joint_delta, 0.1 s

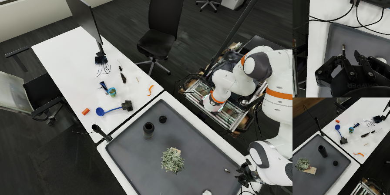R joints 13 10 33 -134 -13 144 131, 361 379 104, 2 1 -100, 97 26 2, 36. Camera 771 -6 1002, -35 -38 -86, -74 67 0

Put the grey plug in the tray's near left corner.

R489464513492547467455501
